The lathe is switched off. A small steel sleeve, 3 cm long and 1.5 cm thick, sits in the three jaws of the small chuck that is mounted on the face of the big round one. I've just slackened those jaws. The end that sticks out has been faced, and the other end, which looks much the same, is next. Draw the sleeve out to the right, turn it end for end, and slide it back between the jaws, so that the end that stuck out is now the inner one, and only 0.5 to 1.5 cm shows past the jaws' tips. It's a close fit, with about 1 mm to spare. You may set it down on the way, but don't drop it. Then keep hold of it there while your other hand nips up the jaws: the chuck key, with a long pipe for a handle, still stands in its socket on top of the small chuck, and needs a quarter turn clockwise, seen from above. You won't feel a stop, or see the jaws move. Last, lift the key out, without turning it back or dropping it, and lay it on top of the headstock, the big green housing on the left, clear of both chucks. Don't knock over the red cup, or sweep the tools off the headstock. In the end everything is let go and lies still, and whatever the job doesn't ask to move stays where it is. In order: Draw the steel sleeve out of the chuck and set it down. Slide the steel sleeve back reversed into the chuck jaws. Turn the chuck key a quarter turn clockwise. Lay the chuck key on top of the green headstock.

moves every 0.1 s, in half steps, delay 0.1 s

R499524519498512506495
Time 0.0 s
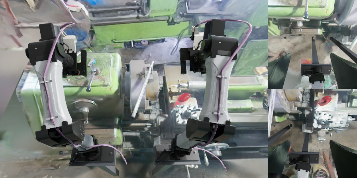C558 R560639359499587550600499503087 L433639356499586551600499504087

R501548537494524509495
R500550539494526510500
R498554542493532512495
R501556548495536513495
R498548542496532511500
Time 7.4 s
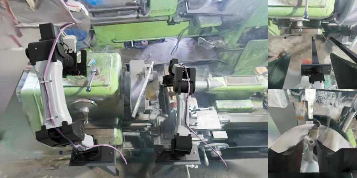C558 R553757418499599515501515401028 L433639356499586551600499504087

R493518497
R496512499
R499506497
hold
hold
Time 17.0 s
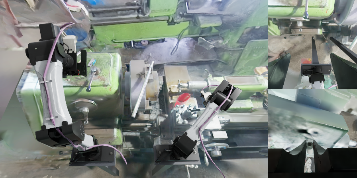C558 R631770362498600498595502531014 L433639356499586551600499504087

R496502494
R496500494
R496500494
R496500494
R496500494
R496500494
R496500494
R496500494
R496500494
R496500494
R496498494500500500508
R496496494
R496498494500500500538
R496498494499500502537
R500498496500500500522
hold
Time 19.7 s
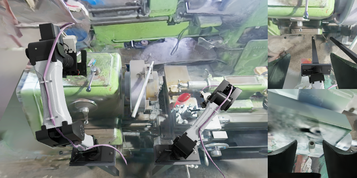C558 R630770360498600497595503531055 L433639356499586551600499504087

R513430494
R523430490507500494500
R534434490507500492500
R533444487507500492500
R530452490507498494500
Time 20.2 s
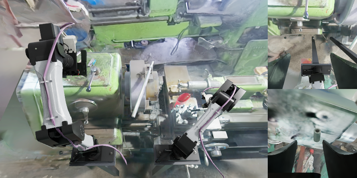C558 R630765353495600495595506530055 L433639356499586551600499504087

R523456503507498494500
R524456510507498492490
R523456511509498493490
R527456508510498491494
R528458505508498490500
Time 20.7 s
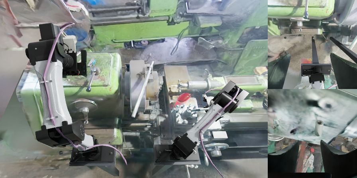C558 R631765349495600494595507530046 L433639356499586551600499504087

R526458504507498492500
R525458508507498492500
R525458514507544492500
R524458520506590490500
R526458526507626488500
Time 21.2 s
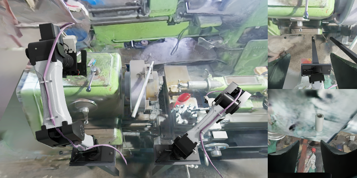C558 R632764347495600495598506517046 L433639356499586551600499504087

R522464526506646490500
R512476520503656493500
R504484517501660496500
R500492517503662499500
R500494517503662499500
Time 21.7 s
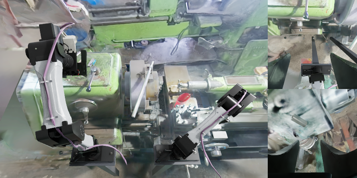C558 R634761348498600497574500432046 L433639356499586551600499504087

R503492519501662498500
R505492521501662498500
R503492520501662498500
R500490517503662499500
R506482517501662496500
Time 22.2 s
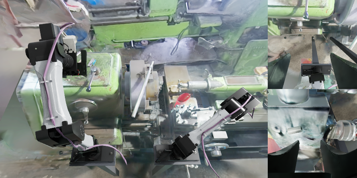C558 R632764347495600496485495401046 L433639356499586551600499504087

R516468524503664493500
R531456530504664489500
R539450533503664486500
R537454527504620489500
R534460524506574491500
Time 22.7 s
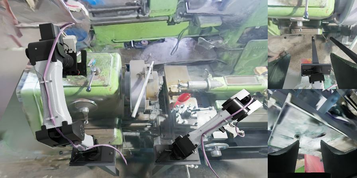C558 R630764347493600495412492454046 L433639356499586551600499504087

R532462523506538491500
R528460522506522490500
R526460521506512490500
R524460520506508491500
R522466520506504491500
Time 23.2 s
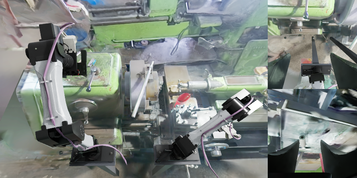C558 R632762348495600497405494468046 L433639356499586551600499504087

R516478513504502495500
R506492507
R502498505
R504498506
R505498504
R505498504
R503498503
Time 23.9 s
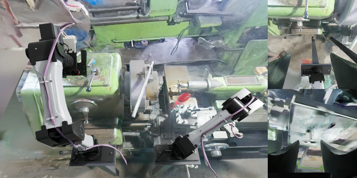C558 R634760349498600499405497470046 L433639356499586551600499504087

hold
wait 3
R498516499496498499500
R497530501492500499500
R498532499492500499500
R493544497492500499493
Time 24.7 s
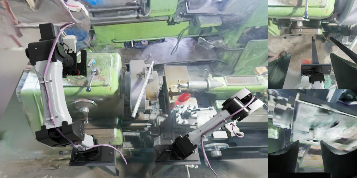C558 R637759352500600500405500470046 L433639356499586551600499504087

R484558487490500503493
R479562483490500505500
R481554484490500505500
R485548488492500503500
R487546489493500502500
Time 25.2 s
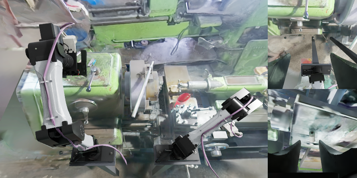C558 R636763351499600499405499469039 L433639356499586551600499504087

R485550488492500503500
R484552487492500503500
R484550487492500503500
R482542486492500503500
R484536487492500503500
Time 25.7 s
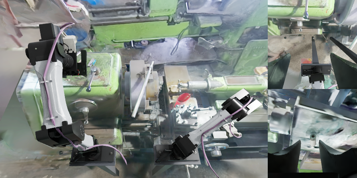C558 R636766351499600499405499469039 L433639356499586551600499504087

R485534488492500503500
R485534488492500503500
R484536487492500503500
R482530486492500503500
R490518492
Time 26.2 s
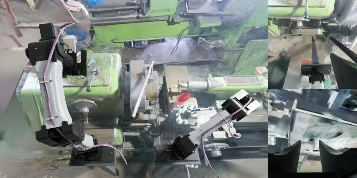C558 R635769350498600497405497469039 L433639356499586551600499504087

R495506496
R497504497
R496502499
R496502499
R494502498
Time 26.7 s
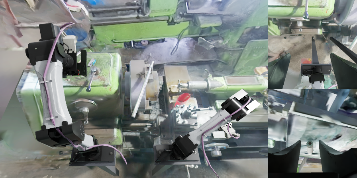C558 R635770350499600495405497469039 L433639356499586551600499504087

R496502499
R496502499
R496502499
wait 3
R496500499500500500460
R498500499500500500460
R498500499500500500483
R498500499500500500486
R498500499500500500486
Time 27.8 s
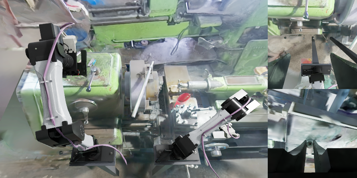C558 R635770350499600495405497469014 L433639356499586551600499504087

R498500499500500500486
R500476517504490501490
R504452534507478503490
R508444544508476501490
R523434573512468496490
R532428594514464493490
R531428601514462493490
R519438600513462494490
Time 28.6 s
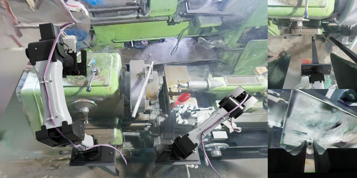C558 R633762360497600495412495453014 L433639356499586551600499504087

R506450595510462497490
R496462587506462500490
R477462579506462500490
R467456573506464500490
R460452568506464500490
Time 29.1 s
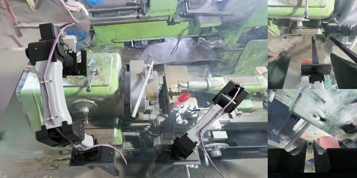C558 R629755375497600495425495434014 L433639356499586551600499504087

R457446565509466499490
R452444561509466499490
R447434559509466499490
R469434550512474498490
R470424555515474495490
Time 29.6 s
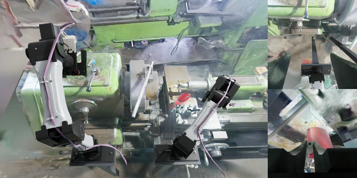C558 R616754383496600492441491420014 L433639356499586551600499504087

R468414560515472495490
R455406564515468495490
R466416558515474495490
R465424561517476494490
R459426559519476495490
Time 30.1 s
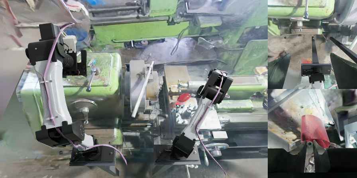C558 R605749389497600492455491411014 L433639356499586551600499504087

R449426564521474495490
R460432553519478497490
R454440551519478497490 L525514503501502503500
R449448548520478499490 L551530507504506506500
R436448552520476497490 L569542506505508509500
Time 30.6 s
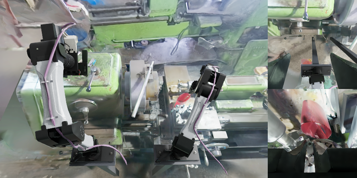C558 R595746396499600496467495406014 L438642358500585552600499500087

R449446547520480499490 L546528497503502508500
R446446550520480499490 L541526495503498508492
R445446553520480499490 L547530501505498509492
R437448555522478498490 L561540503505500510495
R449448548520480499490 L540530501503496508500
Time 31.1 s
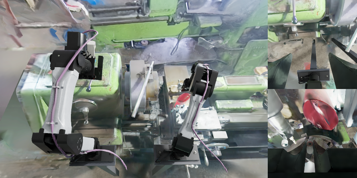C558 R581746402500600501480501402014 L452649359501584555600504493080

R445448547519478501490 L539530500505496510500
R445452551520478499490 L545532505509498510500
R439454557522476500490 L561538505508500512500
R451454547519480501490 L537528499505496509500
R459466544518484503490 L535528503505496509492
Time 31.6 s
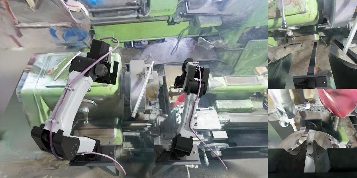C558 R568746407500600506493506400014 L464656360500582557599509488080

R466480547518486503490 L544534509506498511492
R465492546516486504490 L561544509506502513495
R471492536512488503490 L538538507504498512500
R473512535509492506490 L536542508504496512500
R482526534508496507490 L545542511506498511500
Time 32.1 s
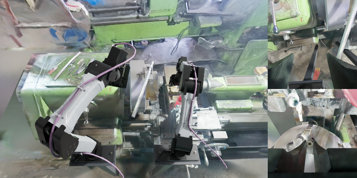C558 R562747412499599511499511401014 L475662362498580561598514485072

R486536535508500507490 L560550511506500513500
R488522530508500507490 L538542507502498512500
R488514532509500506490 L538540508504498512492
R490512537509500506490 L547540512508500512492
R489518539509500504490 L562550512507502514495
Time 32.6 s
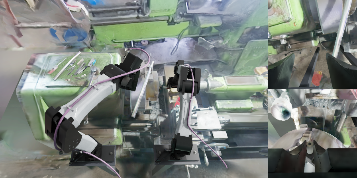C558 R560757413498599510499510401014 L487668364498577564597518481065

R490512530509500506490 L539544505503500514500
R492500525507500505490 L536544508505500515500
R496484526509500504490 L542544512507500514500
R499478530509500504490 L553554512507504514500
R498480527509498504490 L549564517507504516493
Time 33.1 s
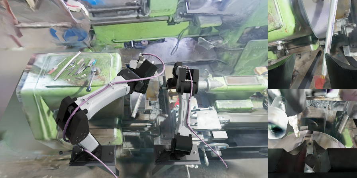C558 R560761414497599510499510401014 L500678366497575566594524477065

R498480527509498504490 L539564520507502514493
R498484521507498503490 L527562519505502515500
R499488514 L512546509503500514500
R499492508 L505538509504500512500
R500494504 L507536509505502510500
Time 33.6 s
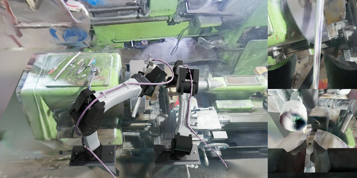C558 R559759416496599513499513401014 L507686369496573568593528476058

R503496503 L506540511502502512500
R501496503 L502540505501502513500
R502496501 L500534504502502512500
R502496501 L501528503502502512500
L501528503502502512500
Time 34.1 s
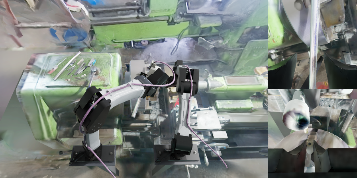C558 R559759417496599514499514401014 L509691372496572569592529475058

L501528503502502512500
L500528504503502510500
L497522501503502510500
L494520498500502511500
L493516497500502511500
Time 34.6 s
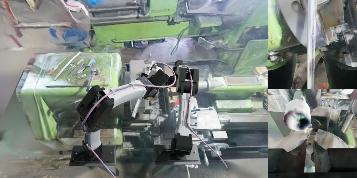C558 R559759417496599514499514401014 L511693373496571570592530475058

L494516498501502509500
L494514498501500509500
L494514498501500509500
L494512498499500508500
L494508498
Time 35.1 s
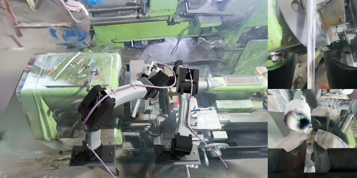C558 R559759417496599514499514401014 L510695373494571570591533474058

L496504499
hold
hold
hold
R497498501
R496498500
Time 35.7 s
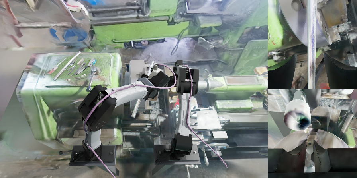C558 R559759417496599514499514401014 L510695372493571570590534475058

R493498502
R491498501
R489498500500498500490
R487500501
R485500500
R482500502
R482500502
R483502500500498500490
R485502500
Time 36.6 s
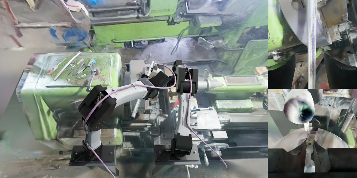C558 R558759417496599514500514401014 L510695372493571570590534474058

R483502500498496499490
R477502499
R474502500498498499490
R470502501
R465502501
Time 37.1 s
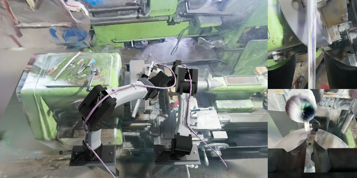C558 R558759417498599514501514401014 L510695372493571570590534474058

R461502502499500504490
R457502500
R457502500
R460504499
R473504498
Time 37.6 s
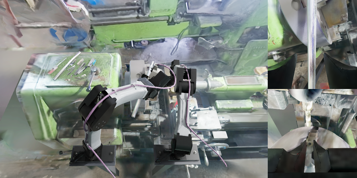C558 R553759418497599515502515401014 L510695372493571570590534474058

R489504496
R493506497
R493506495
R495504496
R494504498
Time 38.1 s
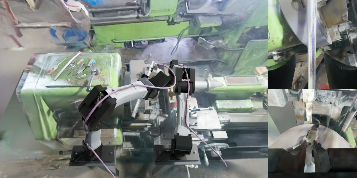C558 R553759417497599514502514401014 L510695372493571570590534474058

R494504498
R494504498
R494504498
R496504499
R496504499
R496504499
R496504499
R496504499
R496504499
R496504499
R496504499
R496504499
R498504499
R498504499
R498504499
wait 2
R496502499
R496504499
R494504498
R494504500
R494504498
R494504498
R494504498
R494504498
R494504498
R494504498
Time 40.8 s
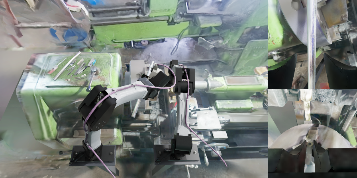C558 R552759417496599514501514401014 L510695372493571570590534474058

R496504499
R496502499
R496502499
R500500500
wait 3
L495520502509502504495
L491538505518504509495
L485536500515504512500
L475532503511502515493
L477526510512500513493
L477528510510500513500
